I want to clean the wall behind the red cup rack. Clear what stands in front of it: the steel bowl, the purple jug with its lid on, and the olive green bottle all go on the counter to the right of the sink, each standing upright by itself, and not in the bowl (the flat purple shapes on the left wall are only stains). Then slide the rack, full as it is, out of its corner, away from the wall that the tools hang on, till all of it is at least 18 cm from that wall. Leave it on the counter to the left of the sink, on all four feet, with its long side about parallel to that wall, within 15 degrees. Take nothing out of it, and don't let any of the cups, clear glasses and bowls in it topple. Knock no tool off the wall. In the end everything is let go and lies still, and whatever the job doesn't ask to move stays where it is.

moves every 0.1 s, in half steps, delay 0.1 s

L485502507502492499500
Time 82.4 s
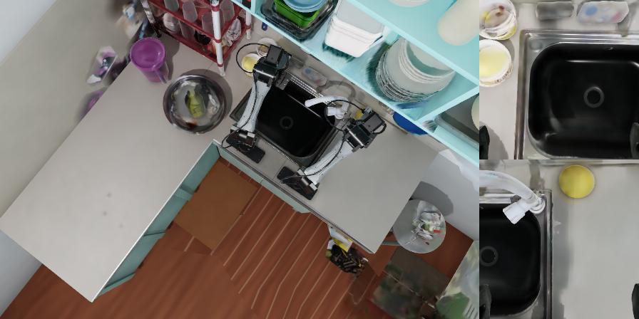C581 R620840340529587539581499442098 L539841401526590536584497445098

L470504512505486497500
L440504520511472495500
L419498521517462494500
L394494518524450493500
L376498515526442493500
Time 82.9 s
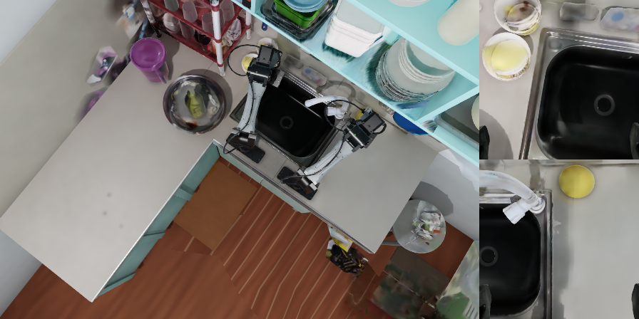C581 R620840340529587539581499442098 L529843405522587544591498459098

L364502503526438493500
L360506494527436495500
L362506481527436498500
L366506472526434501500
L368506461527434502500
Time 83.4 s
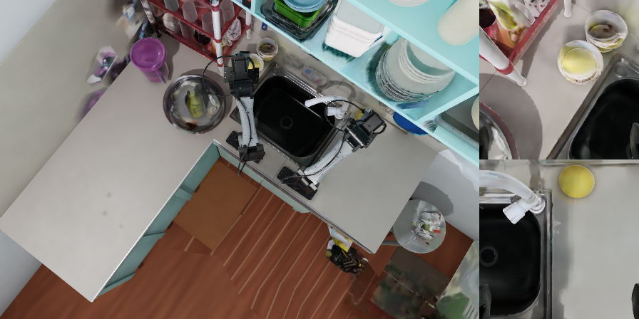C581 R620840340529587539581499442098 L499845406499576564600499503098

L369506451526434505500
L374506436526434508500
L381506427525434510500
L391508421523436512500
L399508414522436513500
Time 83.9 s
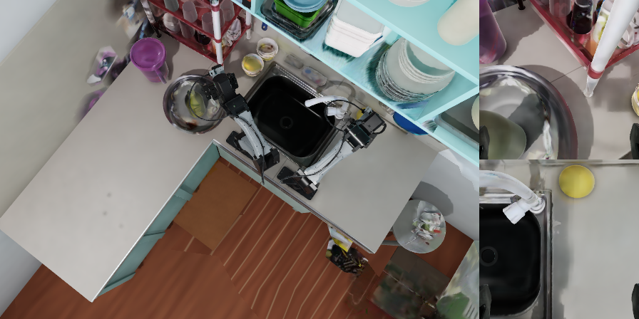C581 R620840340529587539581499442098 L471848395463563569588499548098

L418506419518444510500
L434504426516452511500
L454500444512464509500
L468500456509472506500
L482494474506484506500
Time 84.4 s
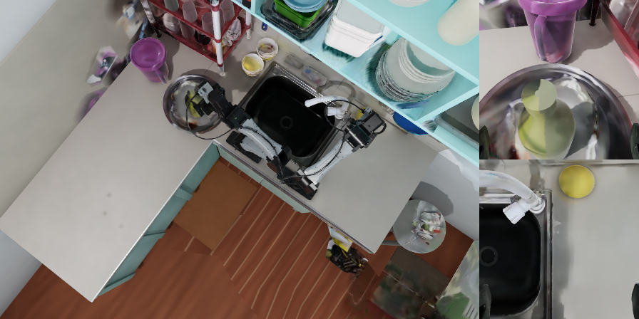C581 R620840340529587539581499442098 L456850380437552557567499575098

L489494486505490504500
L493492492505494504500
L496490493505496504500
L497490495504496502500
L497490495
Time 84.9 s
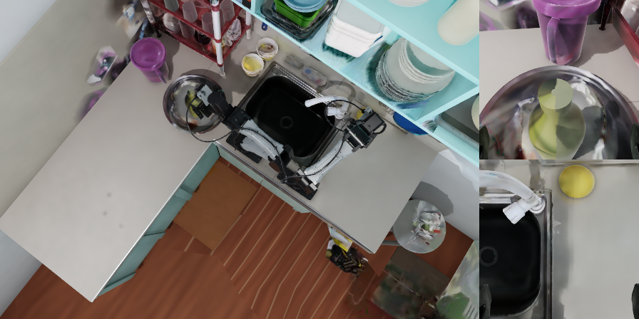C581 R620840340529587539581499442098 L455850378434550555563498577098

L498492497
L498492497
L499494498
hold
hold
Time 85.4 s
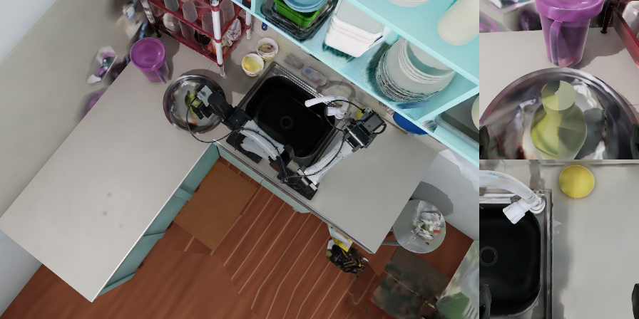C581 R620840340529587539581499442098 L455849378433549555562498578098

hold
L489514509
L478530518
L469558526
L462580530494500494500
L461586533493500492500
L463586532493500492500
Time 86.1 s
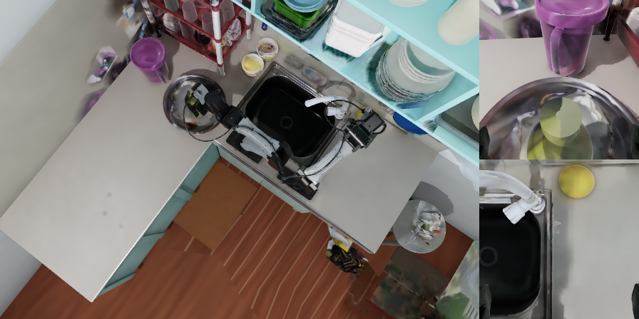C581 R620840340529587539581499442098 L448855382430545556562498579098

L468576529494502494500
L475568525494502494500
L489552516494502494500
L500528507497502495500
L504516502
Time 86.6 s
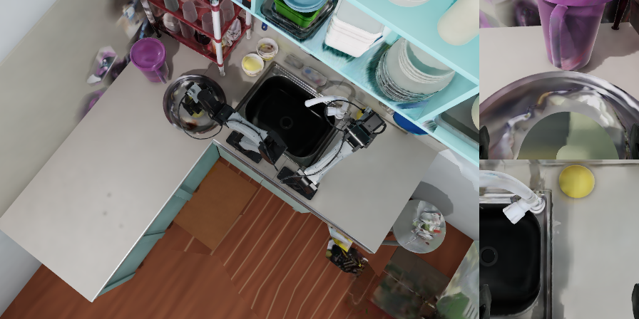C581 R620840340529587539581499442098 L441867387431548554561498579098

L504512502
L505512504
L505512504
L504512502
L504510502
L504506502
L501504502
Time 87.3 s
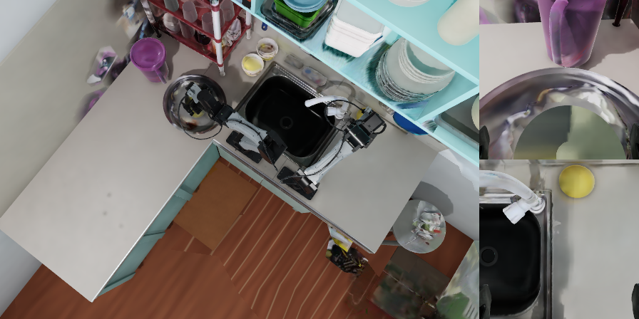C581 R620840340529587539581499442098 L441868387432549554561498579098

hold
hold
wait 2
L500500500500500500495
L500500500500500500495
L500500500500500500490
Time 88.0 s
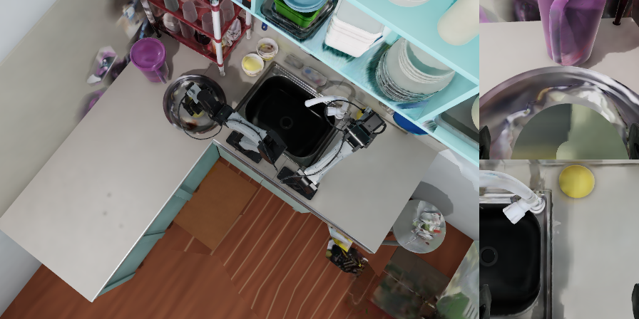C581 R620840340529587539581499442098 L441869387432550554561498579095

L500500500500500500490
L500500500500500500490
L500500500500500500490
L500500500500500500490
L500500500500500500490
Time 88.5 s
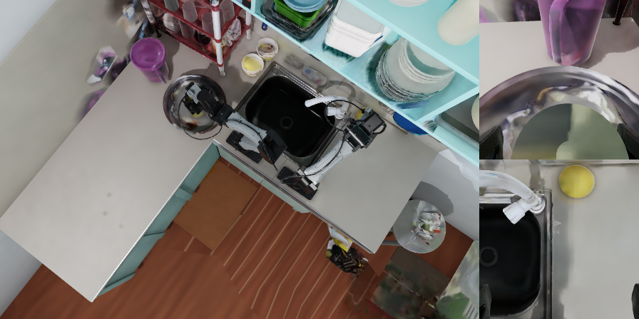C581 R620840340529587539581499442098 L441869387432550554561498579077

L500500500500500500490
L500500500500500500490
L500500500500500500490
L500500500498500501490
L500500500498500501490
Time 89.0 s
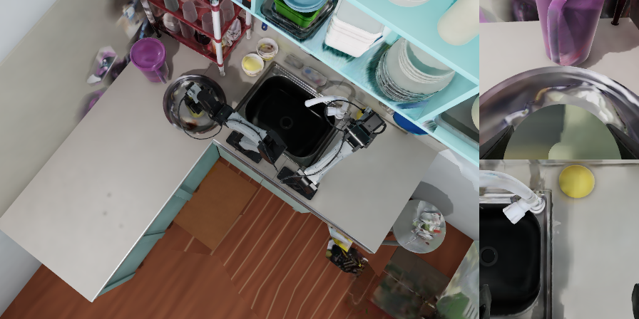C581 R620840340529587539581499442098 L442869387433550554562498579062

L500500500498500501495
L499498498500500500495
L499486498500500500495
L500472500500500500505
L499450498
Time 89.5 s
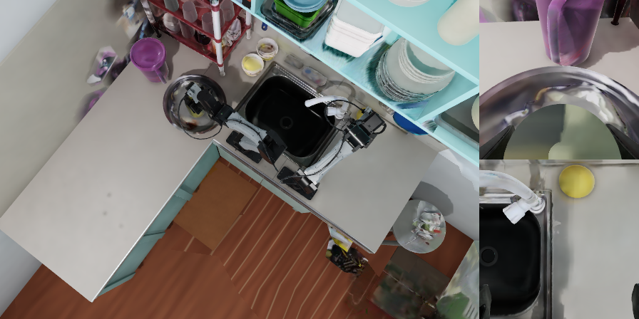C581 R620840340529587539581499442098 L442869387433550554562498579061

L498428501
L493414504504500507500
L488400507508500514500
L486400511513500518500
L486404511514500519500
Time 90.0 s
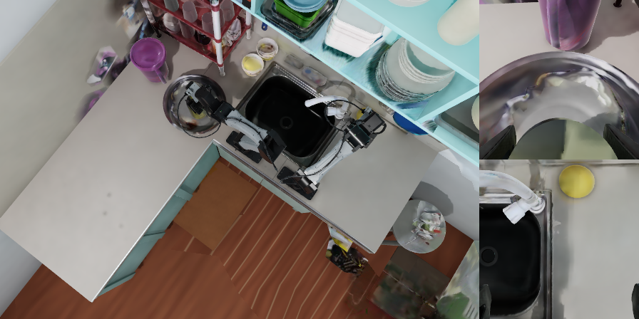C581 R620840340529587539581499442098 L443868386437559551561498579061

L487416510514500519500
L489424509513500518500
L489426509513500518500
L489424509513500518500
L491430508512500516500
